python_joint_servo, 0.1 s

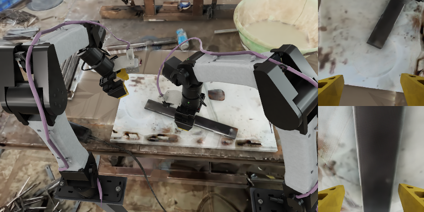R joints 48 119 87 -58 -2 -25, 254 1 40, -3 2 -100, 95 -30 -3, 68. L joints 2 99 75 -65 28 80, 317 221 127, 4 -47 -88, -98 -19 5, 71. Camera -163 18 703, 57 11 -82, 10 -99 -7
right.servo_j([0.838, 2.081, 1.516, -1.010, -0.038, -0.430])
right.gripper.move(0.068)
left.servo_j([0.029, 1.723, 1.314, -1.132, 0.494, 1.393])
left.gripper.move(0.071)

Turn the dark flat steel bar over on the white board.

right.servo_j([0.841, 2.087, 1.510, -0.988, -0.001, -0.408])
left.servo_j([0.061, 1.667, 1.346, -1.142, 0.480, 1.350])
left.gripper.move(0.072)
